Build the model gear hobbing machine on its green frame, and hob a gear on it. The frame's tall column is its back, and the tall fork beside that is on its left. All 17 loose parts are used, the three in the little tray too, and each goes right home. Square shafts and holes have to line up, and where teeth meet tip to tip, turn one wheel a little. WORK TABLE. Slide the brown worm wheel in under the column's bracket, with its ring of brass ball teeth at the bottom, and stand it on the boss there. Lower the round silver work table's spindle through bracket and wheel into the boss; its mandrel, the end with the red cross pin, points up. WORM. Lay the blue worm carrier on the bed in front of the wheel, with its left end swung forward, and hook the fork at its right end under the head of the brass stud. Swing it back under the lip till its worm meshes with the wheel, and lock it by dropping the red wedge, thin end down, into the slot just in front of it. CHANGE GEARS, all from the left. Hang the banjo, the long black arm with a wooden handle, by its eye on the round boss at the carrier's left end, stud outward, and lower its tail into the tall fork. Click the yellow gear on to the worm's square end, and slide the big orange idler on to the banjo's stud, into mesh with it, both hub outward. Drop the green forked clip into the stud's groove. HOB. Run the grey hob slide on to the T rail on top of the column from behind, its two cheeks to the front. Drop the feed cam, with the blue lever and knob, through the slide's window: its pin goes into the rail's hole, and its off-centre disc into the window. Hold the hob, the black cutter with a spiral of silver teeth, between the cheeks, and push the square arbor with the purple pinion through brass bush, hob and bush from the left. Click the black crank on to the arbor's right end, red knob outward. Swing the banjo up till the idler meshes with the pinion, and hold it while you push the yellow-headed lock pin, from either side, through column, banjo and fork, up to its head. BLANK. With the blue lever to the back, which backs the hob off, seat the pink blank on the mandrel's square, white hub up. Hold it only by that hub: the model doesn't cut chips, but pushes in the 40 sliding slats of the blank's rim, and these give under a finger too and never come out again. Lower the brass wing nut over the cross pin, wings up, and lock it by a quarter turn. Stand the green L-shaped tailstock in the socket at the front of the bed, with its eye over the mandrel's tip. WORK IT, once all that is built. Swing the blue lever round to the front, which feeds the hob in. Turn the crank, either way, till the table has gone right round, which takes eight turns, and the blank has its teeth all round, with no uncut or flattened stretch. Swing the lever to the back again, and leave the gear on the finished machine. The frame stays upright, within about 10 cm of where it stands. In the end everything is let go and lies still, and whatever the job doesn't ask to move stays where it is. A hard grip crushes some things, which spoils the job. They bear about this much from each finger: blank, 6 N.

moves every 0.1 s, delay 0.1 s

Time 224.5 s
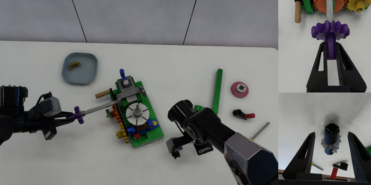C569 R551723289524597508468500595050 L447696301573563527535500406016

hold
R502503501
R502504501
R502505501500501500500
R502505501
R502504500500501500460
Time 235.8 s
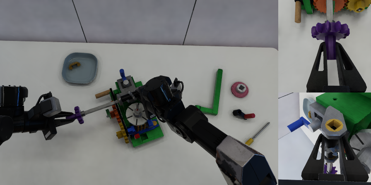C569 R497696321452568556525571435021 L447696301573563527535500406016

hold
hold
R501501500 L503499502
R501501499 L506499503
L506499502
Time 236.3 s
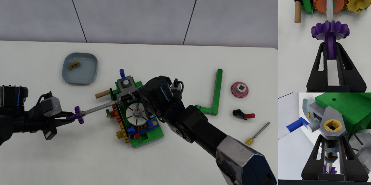C569 R497696321452568556525571435021 L448696302573563527536499407016

L505499502
L506499503
L506499503
L506499503
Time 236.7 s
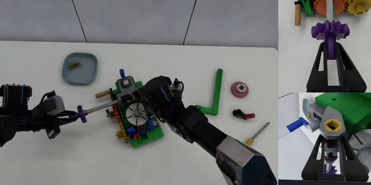C569 R497696321452568555525571435021 L450696302573563528536500407016

L507499503
L506499503
L503499502
L502499501
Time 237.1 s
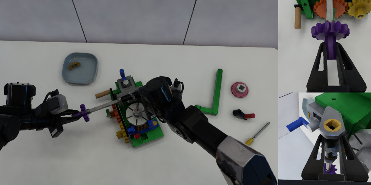C569 R497696321452568555525571434021 L452696303573563527536500407016

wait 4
L504499502
L507499503
L509499504
L509499504
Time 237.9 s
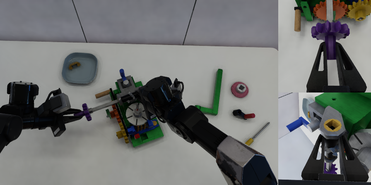C569 R497696321452568555525571435021 L454696304573563527536499407016

L508499503
L508499503
L506499503
L506499503
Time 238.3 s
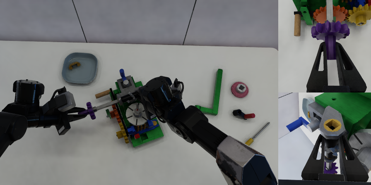C569 R497696321452568555525571434021 L457696305573563527536499407016

L507499503
L506499503
L503499502
hold
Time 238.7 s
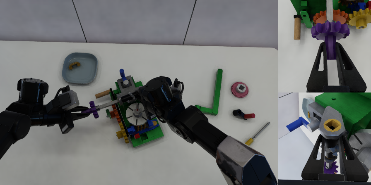C569 R497696321452568555525571434021 L459696306573563527535499406016

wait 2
L504500502
L507500503
L509499504
L510499504
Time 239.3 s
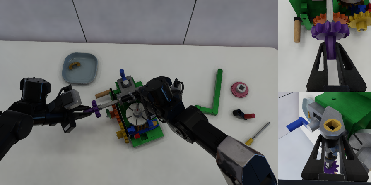C569 R497696321452568555525571435021 L461696307573563527536499407016

L510500504
L510500504
L509500504
L508499504
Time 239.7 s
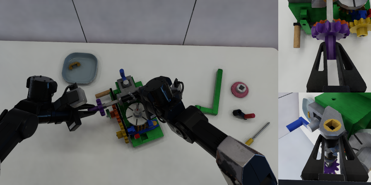C569 R497696321452568555525571434021 L464696308573563528536500407016

L506499503
L506500503
L507500503
L506500502
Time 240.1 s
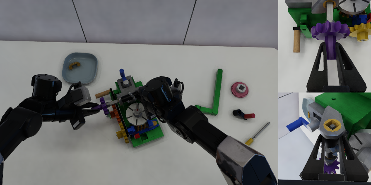C569 R497696321452568555525571434021 L467695309573563527536500407016

L503500502
hold
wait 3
R500500500500500500514
R500500500500500500511
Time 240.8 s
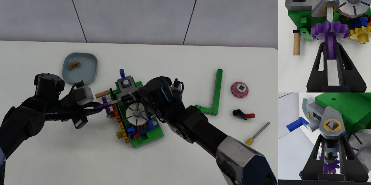C569 R497696321452568555525571434021 L468696310573563527535500406016

R500500500500500500508
hold
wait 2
R504494495
R508489491
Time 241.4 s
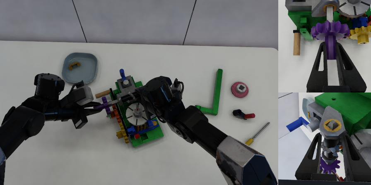C569 R497696321452568556525571435031 L468696310573563527535500406016

R513480486
R516476482
R511480487
R505488494
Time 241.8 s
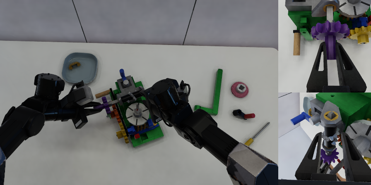C569 R501690317452568556525571435031 L468696310573563527535500406016

R501495498
hold
hold
L505500501
L509499502
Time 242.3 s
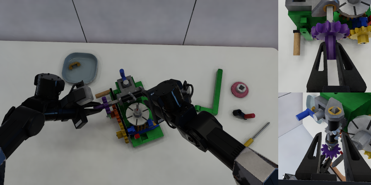C569 R502688316451567556525572435031 L468696310573563527535500406016

L511499503504500501490
L510500503506500502490
L508500502505501502490
L507500501505501502490
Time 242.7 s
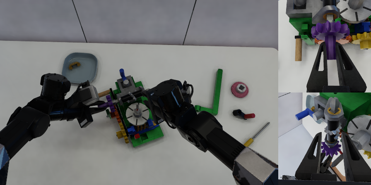C569 R502688315451567556525572435031 L472695311572563530536505407016

L508500502506500502490
L508500502507500502490
L505500500504500501490
L503499500
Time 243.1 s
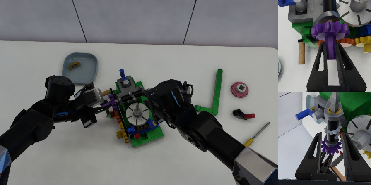C569 R502688315451567556525572435031 L474695312570563535536512407016

L503500501
L503500501
L503500501
L503500501
L503500501
L503499501
L503500501
L503500501
L502500501
L503500501
L503500501
R507487498499501500500 L502500501
R514475497498501500500 L502500501
R525474501497503502500 L503500501
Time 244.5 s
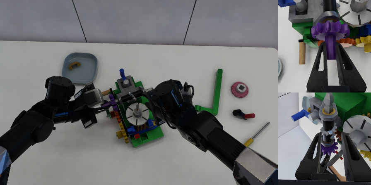C569 R503688314453570554526569433031 L474695312569562536536513408016

R536481505496505503500 L503500501
R544489507494507502500 L502500501
R533491508496506501500 L502500501
R532497507496507502536 L503500501
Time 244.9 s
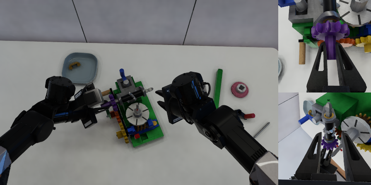C569 R514682314454573550522564427031 L474695312569562536536513408016

R535503505494507504536 L502500501
R543507505492508503522 L502500501
R535504505495507502500 L502500501
R534505505495508503500 L502500501
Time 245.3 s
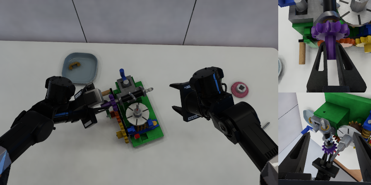C569 R525684314454575547514558420066 L474695312569562536536513408016

R536509502494508504500 L503500501
R542511502493509504500 L502500501
R534507502495507503500 L502500501
R534507503495508502500 L502500501
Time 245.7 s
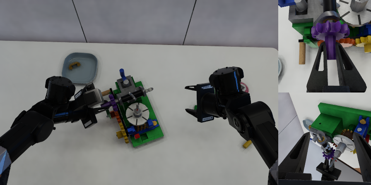C569 R536688314454578543505550414066 L474695312569562536536513408016

R537510502493508503500 L502500501
R542513501492509503500 L502500501
R533510503494508502500 L503500501
R533510503494508502500 L503500501
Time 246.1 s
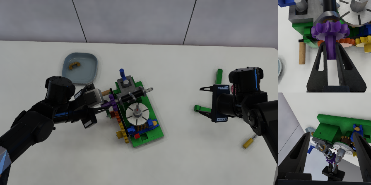C569 R548692314454579539496543410066 L474695312569562536536513408016

R536512502492508503500 L502500501
R542516502490510504500 L502500501
R533513503493508502500 L503500501
R534513503493508502500 L503500501
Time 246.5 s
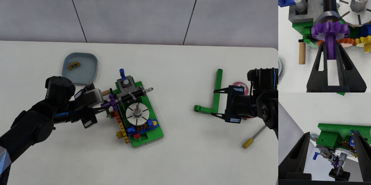C569 R559696313453581535487533407066 L474695312569562536536513408016

R536513501492508504500 L502500501
R542516502491509504500 L502500501
R534512504493508503500 L502500501
R534512503493508504500 L503500501
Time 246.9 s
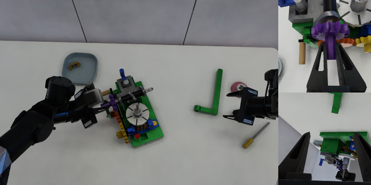C569 R570700312452583530478522405066 L474695312569562536536513408016

R537513501493508505500 L503499501
R543516500491510505500 L502500501
R533513501493508504500 L502500501
R529514500495507505500 L503500501
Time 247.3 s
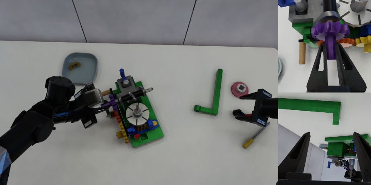C569 R582704312450582527469512406066 L474695312569562536536513408016

R526514499496507505500 L503500501
R526514498495507505500 L502500501
R522511498496506504500 L502500501
R518510498497505503500 L502500501
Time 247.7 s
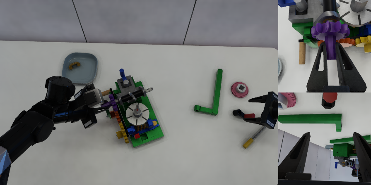C569 R590708311447581526462504408066 L474695312569562536536513408016

R513509500498503502500 L502500501
R508509500499503502500 L503500501
R506509500499502502500 L503500501
R505508499 L502500501
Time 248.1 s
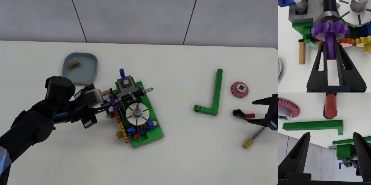C569 R593711311445580526459501409066 L474695312569562536536513408016

R506508500499502501500 L502500501
R505509500 L502500501
R505507500500502501500 L502500501
R504504500 L503500501
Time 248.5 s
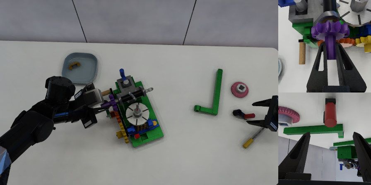C569 R594714310445579525458500409066 L474695312569562536536513408016

R503501501 L503500501
R503500501 L502500501
R502500501 L502500501
R502500501 L502500501
R502500501 L502500501
